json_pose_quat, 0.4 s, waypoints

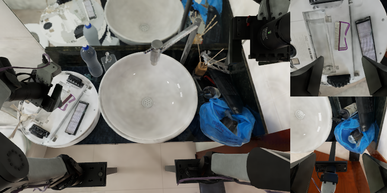R 272 -280 427, 42 -1 -91, 0 -100 1, 87. L 275 335 183, 41 -27 -87, -56 -83 0, 74. Camera 20 0 811, 37 -3 -93, -3 -100 2
{"right": {"position": [0.272, -0.280, 0.427], "rotation": [0.004, 0.976, -0.001, 0.217], "gripper": 0.087}, "left": {"position": [0.275, 0.335, 0.183], "rotation": [0.073, 0.924, -0.286, 0.242], "gripper": 0.074}}

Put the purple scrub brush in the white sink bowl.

{"left": {"position": [0.275, 0.335, 0.160], "rotation": [0.096, 0.910, -0.316, 0.252], "gripper": 0.073}}
